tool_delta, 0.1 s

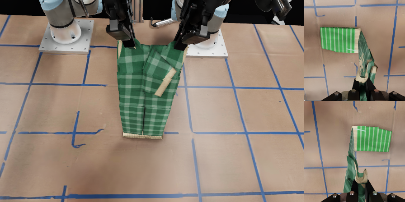R -26 295 311, 21 98 0, 1 0 100, 12. L 79 296 311, -21 98 0, 0 0 -100, 12. Camera 810, 6 86 50, 100 -7 0

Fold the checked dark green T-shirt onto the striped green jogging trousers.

R503506515500500500488 L503494515500500500488
